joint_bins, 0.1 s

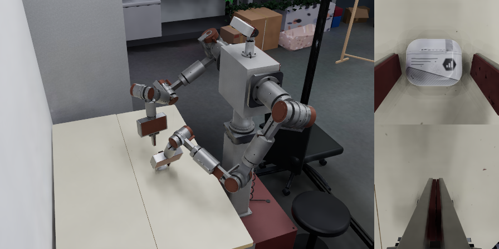R joints 151 -95 -122 -71 34 123 121, 466 -96 116, -1 5 -100, -98 -19 0, 0. L joints -111 -97 145 -94 -25 82 18, 451 -6 24, 9 -49 -86, -98 -19 1, 67. Camera 827 1413 1290, -28 -78 -56, -94 34 0

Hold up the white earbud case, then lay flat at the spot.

128 128 128 128 128 128 128 0 128 128 128 128 128 128 128 202
